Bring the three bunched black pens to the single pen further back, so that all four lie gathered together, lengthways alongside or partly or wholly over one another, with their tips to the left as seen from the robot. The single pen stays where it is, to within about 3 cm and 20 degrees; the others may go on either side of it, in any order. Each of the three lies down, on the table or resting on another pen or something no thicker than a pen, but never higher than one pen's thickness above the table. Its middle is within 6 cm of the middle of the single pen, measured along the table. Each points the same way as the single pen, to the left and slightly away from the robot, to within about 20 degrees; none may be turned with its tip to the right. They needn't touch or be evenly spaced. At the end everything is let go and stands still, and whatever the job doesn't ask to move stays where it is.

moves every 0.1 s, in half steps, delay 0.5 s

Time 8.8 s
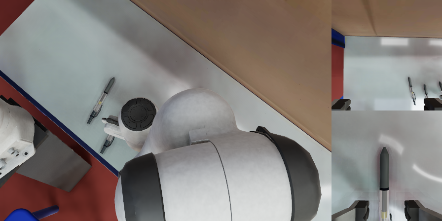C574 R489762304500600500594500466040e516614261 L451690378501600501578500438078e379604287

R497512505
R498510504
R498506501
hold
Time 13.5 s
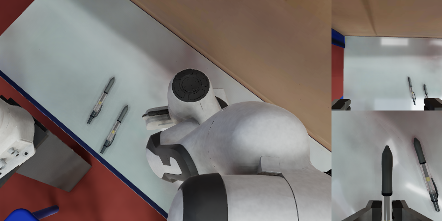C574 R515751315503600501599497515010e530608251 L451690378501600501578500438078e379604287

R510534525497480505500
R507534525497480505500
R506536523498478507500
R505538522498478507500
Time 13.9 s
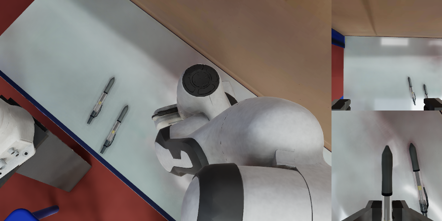C574 R520752318503600501597497526010e533610253 L451690378501600501578500438078e379604287

R502536519499484506500
R498532517499490506500
R495528517499492506500
R494526515499494506500
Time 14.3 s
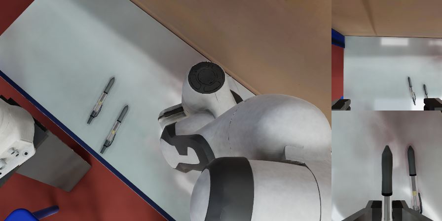C574 R523753320502600501593497536010e536611254 L451690378501600501578500438078e379604287

R494526515499494506500
R494526515499496506500
R494524512499496506500
R495522509
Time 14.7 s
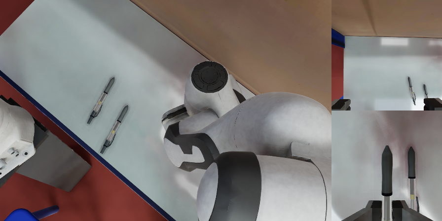C574 R524755320502600500591498541010e537612255 L451690378501600501578500438078e379604287

R495514507
R497506503
hold
R499494498
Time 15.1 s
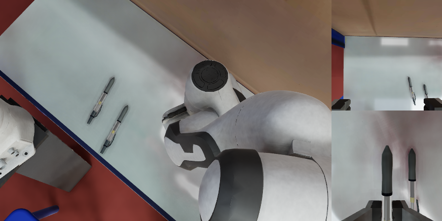C574 R524755321502600500590498543010e538613256 L451690378501600501578500438078e379604287

R500492497
R500492497
R500492497
R500492497
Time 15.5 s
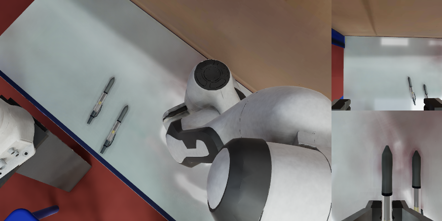C574 R523759322499600500590501544010e540616259 L451690378501600501578500438078e379604287

R500492497
R502492496
R502492496
R502492496
R502494496
R502496493
R501498492
R499500493
R499500496
hold
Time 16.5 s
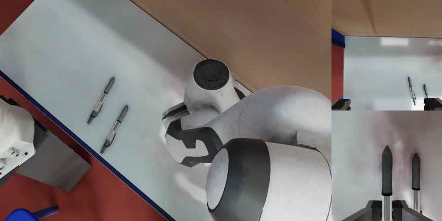C574 R523758323499600501590500544010e540616259 L451690378501600501578500438078e379604287

hold
hold
R504516505
R508530507
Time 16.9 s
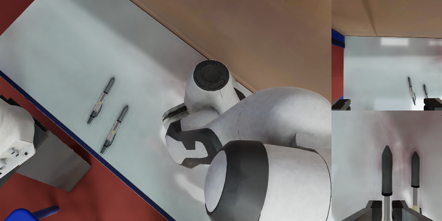C574 R523758322500600500590500544010e539615259 L451690378501600501578500438078e379604287

R509536508
R506542511500502500500
R499542514
R494544515
R491540518
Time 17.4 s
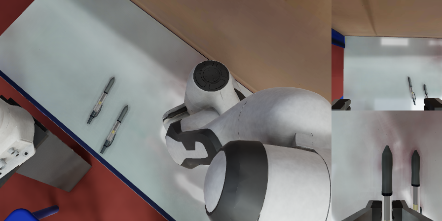C574 R524758322500600500590500544010e539615259 L451690378501600501578500438078e379604287

R494538518501500507500
R494534518501500507514
R495532517501500507511
R495530517501500504508
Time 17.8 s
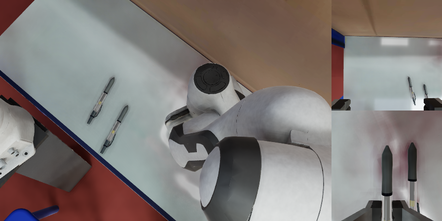C574 R526760321503600500590498543010e538616260 L451690378501600501578500438078e379604287

R495528517
R495528517
R494528518
R494528515
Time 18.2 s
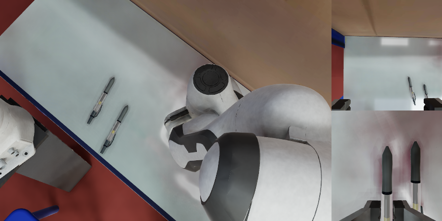C574 R525761321502600499590498543019e538617261 L451690378501600501578500438078e379604287

R493508508
R497486503
R497452500
R499426496
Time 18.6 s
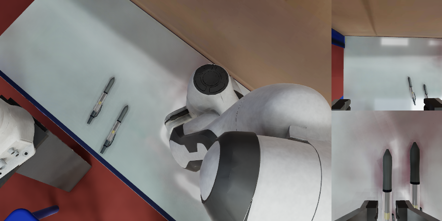C574 R525762322502600500590498543020e538617262 L451690378501600501578500438078e379604287

R482422494497510500500
R467424491497520497500
R442438488496526495500
R422452483496532495500
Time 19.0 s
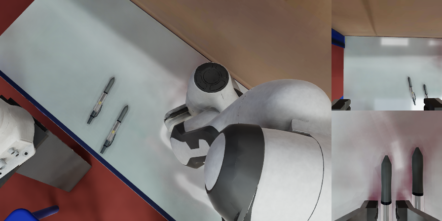C574 R525764323501600500590499543020e540620264 L451690378501600501578500438078e379604287

R415462481493532495500
R412466484493532495517
R413466488495532494517
R421466494495532494508
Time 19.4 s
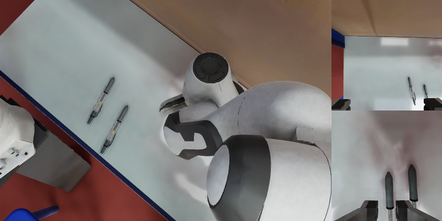C574 R522758327498600502592501538020e540617261 L451690378501600501578500438078e379604287

R420468500496532495500
R422470502496534495500
R424474502496532495500
R422478502496534495500
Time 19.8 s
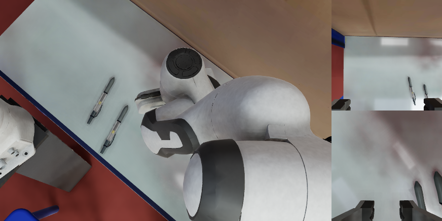C574 R506755328497600501598502521033e533615261 L451690378501600501578500438078e379604287

R420484503496534495500
R421488504495534497500
R417492505495534497500
R418498507493532498500
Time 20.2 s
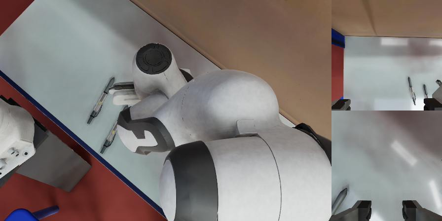C574 R492753330498600502600502505035e526615263 L451690378501600501578500438078e379604287

R427500508494528499500
R443502505494524499500
R456502502494524499500
R466500502494524499500
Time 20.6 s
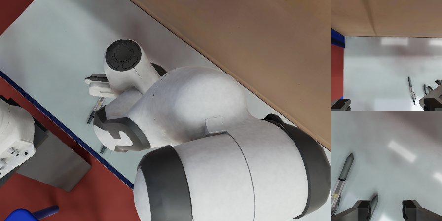C574 R481751331499600502600501491035e520616264 L451690378501600501578500438078e379604287

R470498501494522499500
R473496499494518499500
R476496496494516499500
R481496495494514499500
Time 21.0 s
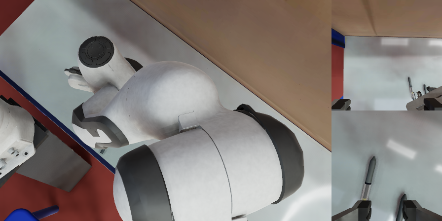C574 R468752333500600503597501476035e514618266 L451690378501600501578500438078e379604287

R483496495494516499500
R483498495494518499500
R482498497494518499500
R485496494493514498500
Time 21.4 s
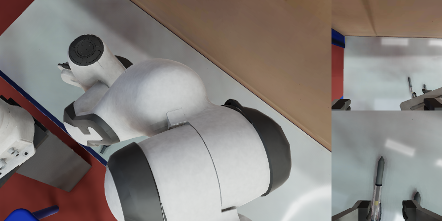C574 R463753335500600503594501466035e511620268 L451690378501600501578500438078e379604287

R491494492493508498500
R497492493494506499500
R499492493494504499500
R501492492494504499500
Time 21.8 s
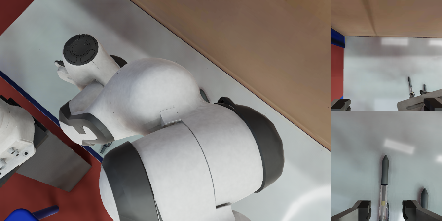C574 R460753335499600503591502459035e509620269 L451690378501600501578500438078e379604287

R498490491
R498490491
R498490494
R501490494
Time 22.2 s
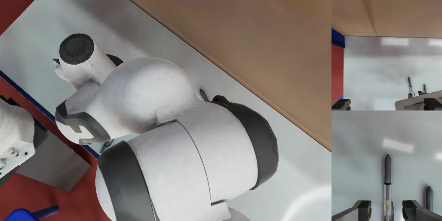C574 R459754335500600502590501456035e508621269 L451690378501600501578500438078e379604287

R503490497
R503492497
R504492499
R503492497
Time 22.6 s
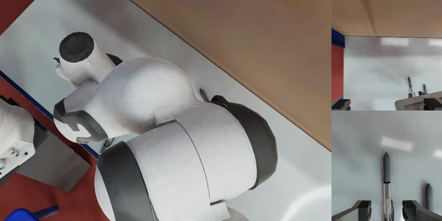C574 R459754335500600500589500454035e508621269 L451690378501600501578500438078e379604287

R503492497
R503496497
R503498495
R502500493
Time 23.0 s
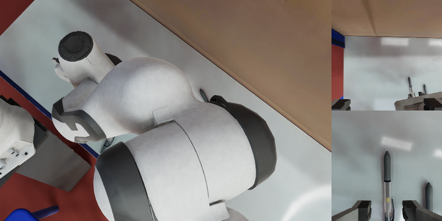C574 R458754335500600499589500454035e508621269 L451690378501600501578500438078e379604287

R502502493
R502502496
R502500496
hold
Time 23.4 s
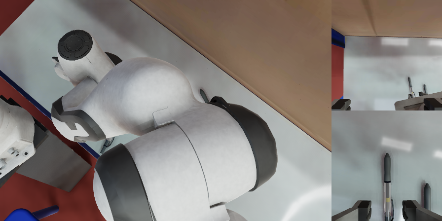C574 R459753335500600500589500455035e508621268 L451690378501600501578500438078e379604287

hold
hold
hold
hold
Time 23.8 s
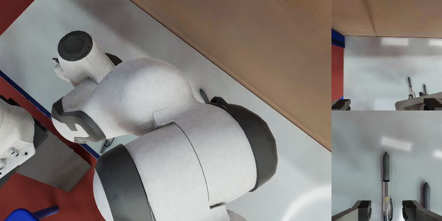C574 R459753334501600499589499455035e508620268 L451690378501600501578500438078e379604287

hold
hold
R498520504
R499536506
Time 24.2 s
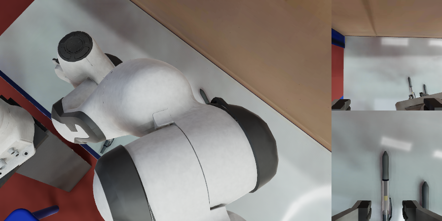C574 R459753334501600499589499455035e508620268 L451690378501600501578500438078e379604287

R499548506
R499556508500498500500
R498552510
R496552511
R494548515
R494546518503496497500
R494544518503496497500
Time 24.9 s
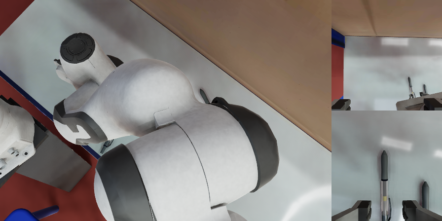C574 R460754334500600499589500454035e508621268 L451690378501600501578500438078e379604287

R492542519503496497500
R492538519502496496500
R492536519502496496500
R491536520
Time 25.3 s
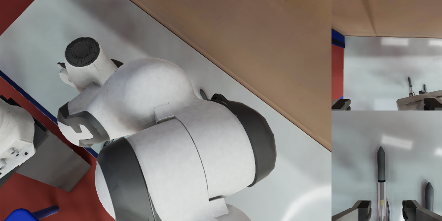C574 R460758333499600499589501454035e508622270 L451690378501600501578500438078e379604287

R491536520
R492536522
R492534522
R494532521
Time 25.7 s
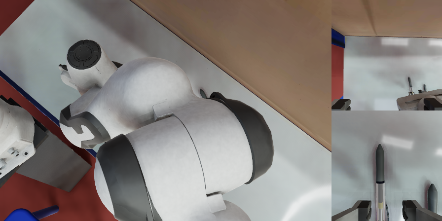C574 R460760332498600499589501454035e507624271 L451690378501600501578500438078e379604287

R492530519
R492528519
R491526518
R492520512
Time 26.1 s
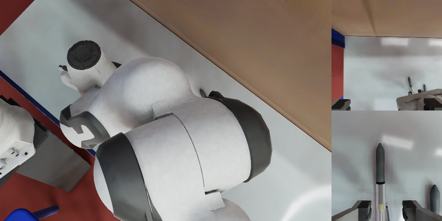C574 R460761333499600498589501455035e507624272 L451690378501600501578500438078e379604287

R495512507
hold
R502494499
R502496499
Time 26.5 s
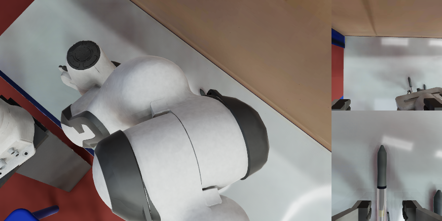C574 R460763334500600499590500456035e506626273 L451690378501600501578500438078e379604287

R503496497
R503496497
R503496497
R503496497
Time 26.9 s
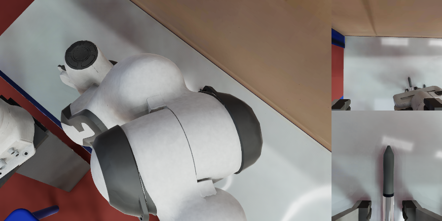C574 R459765335500600500590500456034e505628275 L451690378501600501578500438078e379604287

R502496496
R502496496
R502496496
R502496496500500500495
R502496496500500500495
R502496496500500500493
R502496496500500500493
R502496496500500500493
R502496496500500500495
R502496499500500500493
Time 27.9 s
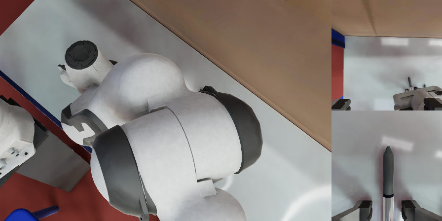C574 R459765335500600500590500456033e505628275 L451690378501600501578500438078e379604287

R503496497500500500495
R503496497500500500495
R502496499500500500495
R503496500500500500495
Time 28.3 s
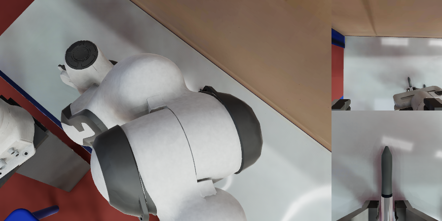C574 R459765335500600500590500456015e505628275 L451690378501600501578500438078e379604287

R501480502500500500506
R501466502
R500446500
R500432497
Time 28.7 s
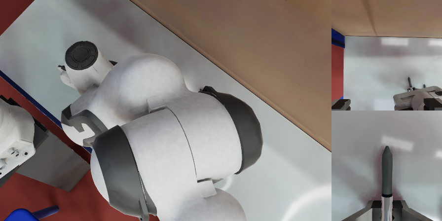C574 R459765335500600500590500456010e505628275 L451690378501600501578500438078e379604287

R523436487497486500500
R545446479496474501500
R571466471496464501500
R589482467493462501500
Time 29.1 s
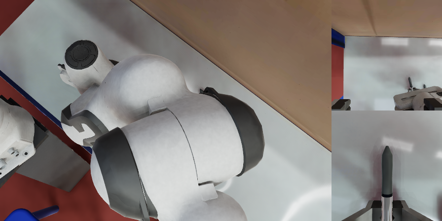C574 R459763336500600501590500456010e506626274 L451690378501600501578500438078e379604287

R593490466494462502500
R590496468497462503500
R586498469498460504500
R584498471500460503500
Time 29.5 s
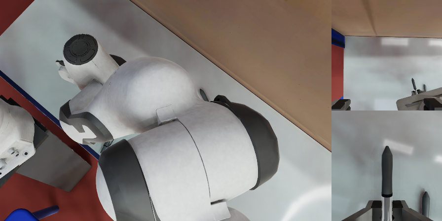C574 R463754335501600502592500462010e509621269 L451690378501600501578500438078e379604287

R583498472500460503500
R584500473500460503500
R585500475501458502500
R586504476501458502500
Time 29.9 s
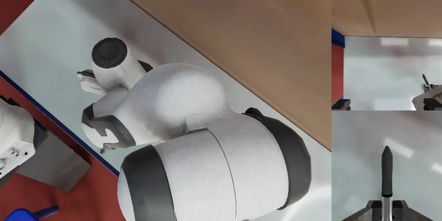C574 R478753331501600500598499479010e516617265 L451690378501600501578500438078e379604287

R585504478501460502500
R576506480501462502500
R558502486501468502500
R546504491501470502500
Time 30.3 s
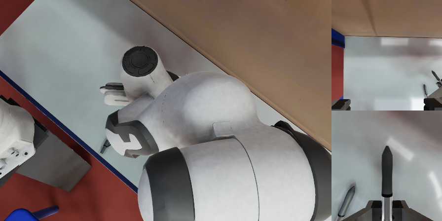C574 R492754326501600499600499497010e522614262 L451690378501600501578500438078e379604287

R537502495501470502500
R533502499501470502500
R528502500501474502500
R524502501503478503500
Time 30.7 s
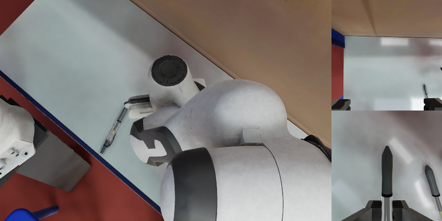C574 R504755323501600499599499513011e528613260 L451690378501600501578500438078e379604287

R518502503503482503500
R515504503503480503500
R514506504501478502500
R514510504501478502500
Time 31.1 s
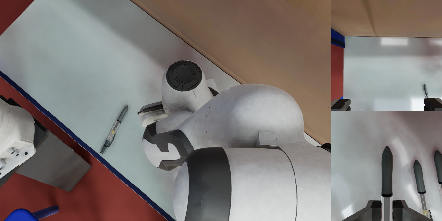C574 R512756320501600499596500527011e531613259 L451690378501600501578500438078e379604287

R512510506501480502500
R509510508501486502500
R506508511503490503500
R503508510503492503500
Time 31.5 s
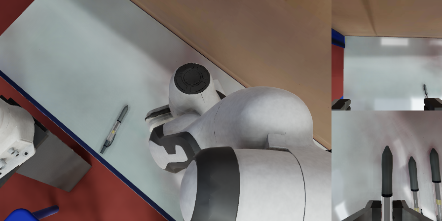C574 R514757319501600499594500533011e533613258 L451690378501600501578500438078e379604287

R503508510503492503500
R503508510500494503500
R502508509
R499508508
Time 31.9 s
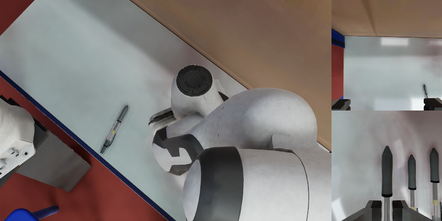C574 R516757318501600499592499540011e534613258 L451690378501600501578500438078e379604287

R499508508
R496508508
R496508508
R496506508
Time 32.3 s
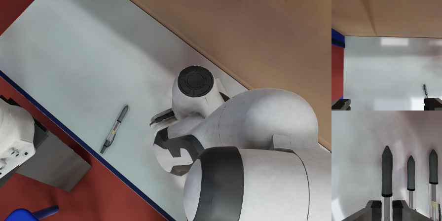C574 R516757319501600500591499542011e534613258 L451690378501600501578500438078e379604287

R497504505
hold
hold
hold
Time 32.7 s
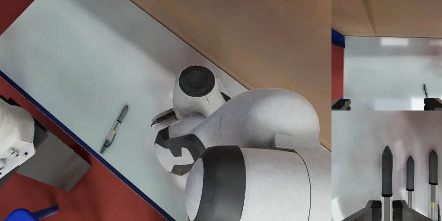C574 R517757319501600500590499543011e534613258 L451690378501600501578500438078e379604287

R499496498
R499496498
R499496498
R500496497
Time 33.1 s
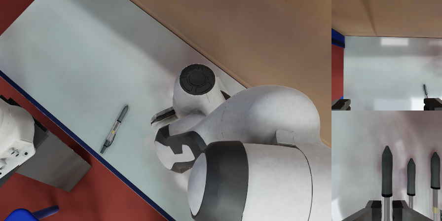C574 R517759320500600500590500543011e535615259 L451690378501600501578500438078e379604287

R500496497
R503496497
R503496497
R503512497
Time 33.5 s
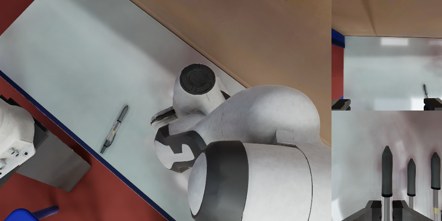C574 R516759320500600500590501543011e535615260 L451690378501600501578500438078e379604287

R502526496
R502534496
R499540498
R496540501
R494536505
R495528507
R496522508
R496518508503500497514
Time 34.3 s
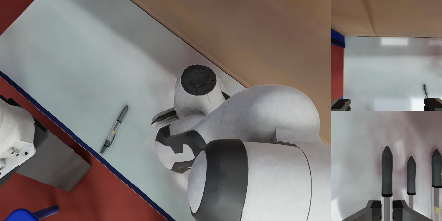C574 R517760319500600499590501543011e535615260 L451690378501600501578500438078e379604287

R496514508503500497511
R496514508503502497508
R495512507
R495512507
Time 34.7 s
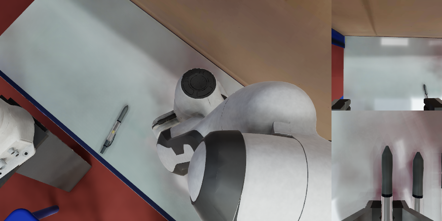C574 R517763318499600498590501543011e535617263 L451690378501600501578500438078e379604287

R497512505
R497510505
R498490504
R500470503
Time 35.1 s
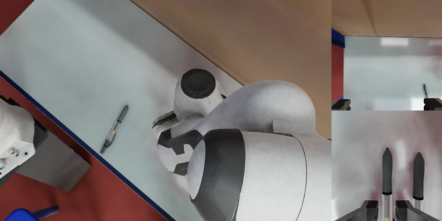C574 R517764319500600499590501544019e535618264 L451690378501600501578500438078e379604287

R500444500
R503422497
R490416490499512498500
R476420480499524496500
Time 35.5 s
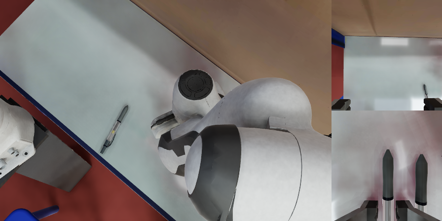C574 R516765319500600499590500543020e534619265 L451690378501600501578500438078e379604287

R451434468498534494500
R429448460496540495500
R432460460496536495500
R427464461496538495517
